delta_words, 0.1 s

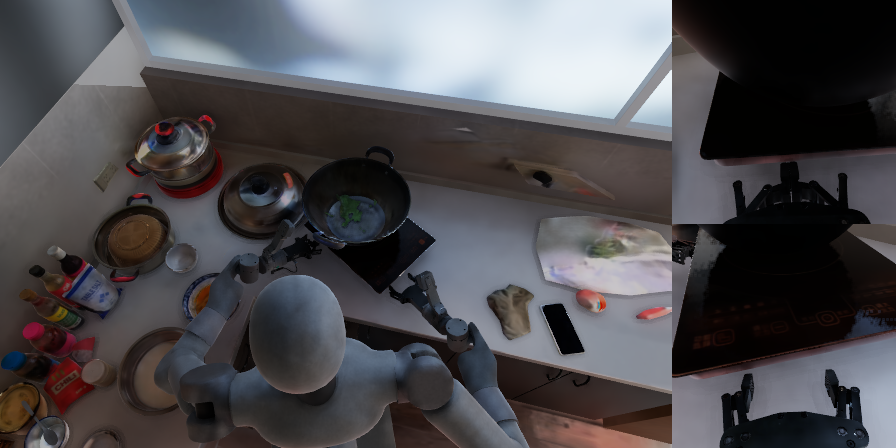R 182 1210 524, -49 38 78, 85 0 53, 70. L -99 1197 672, 78 32 54, 61 -16 -78, 0. Camera 1235, -2 85 53, 100 3 0

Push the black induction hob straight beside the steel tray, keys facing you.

R left 3 up 1 away 3 cw 1 L right 1 down 4 away 6 tipaway 0
